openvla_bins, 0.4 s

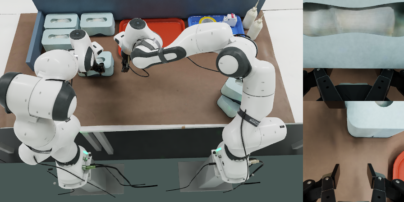R -154 -189 1314, -29 41 86, -3 -91 42, 52. L -323 -148 1335, -2 41 91, 100 -1 2, 78. Camera 1175, 0 -43 -90

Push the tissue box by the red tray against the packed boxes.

128 128 128 128 128 128 152 125 87 148 133 127 128 227
